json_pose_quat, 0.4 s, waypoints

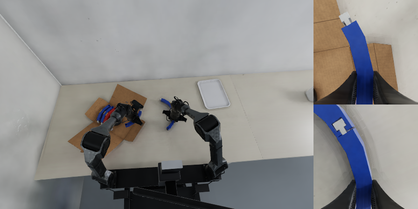R 343 -122 33, 0 0 -100, -45 -89 0, 18. L 341 137 98, 16 -17 -97, -70 -71 1, 18. Camera -99 27 1070, 49 -3 -87, -7 -100 0
{"right": {"position": [0.343, -0.122, 0.033], "rotation": [0.001, -0.972, 0.233, -0.001], "gripper": 0.018}, "left": {"position": [0.341, 0.137, 0.098], "rotation": [0.049, 0.918, -0.378, 0.106], "gripper": 0.018}}

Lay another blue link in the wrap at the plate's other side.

{"right": {"position": [0.310, -0.098, 0.034], "rotation": [0.004, -0.927, 0.375, 0.001], "gripper": 0.000}, "left": {"position": [0.348, 0.219, 0.088], "rotation": [0.041, 0.947, -0.296, 0.117], "gripper": 0.000}}
